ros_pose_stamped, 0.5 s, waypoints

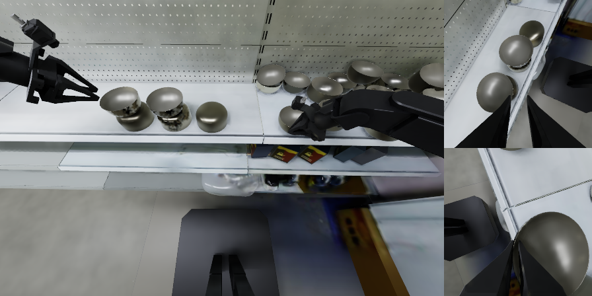R 494 -223 60, 28 39 -88, 91 -39 11, 8. L 504 352 205, 36 -51 -78, -90 -42 -14, 27. Base. Camera 217 24 428, 49 0 -87, 0 -100 0
right_pose: {position: {x: 0.4941, y: -0.2231, z: 0.0598}, orientation: {x: -0.802, y: -0.543, z: -0.233, w: 0.088}}
right_gripper: {position: 0.0085}
left_pose: {position: {x: 0.5044, y: 0.3523, z: 0.2046}, orientation: {x: 0.784, y: -0.527, z: 0.307, w: 0.119}}
left_gripper: {position: 0.0271}
base: {forward: 0.0000, left: 0.0000, turn_left: 0.000}

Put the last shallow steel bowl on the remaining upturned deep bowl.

right_pose: {position: {x: 0.5161, y: -0.0435, z: 0.1165}, orientation: {x: -0.691, y: -0.667, z: -0.234, w: 0.150}}
right_gripper: {position: 0.0000}
left_pose: {position: {x: 0.5044, y: 0.3524, z: 0.2044}, orientation: {x: 0.784, y: -0.526, z: 0.306, w: 0.119}}
left_gripper: {position: 0.0279}
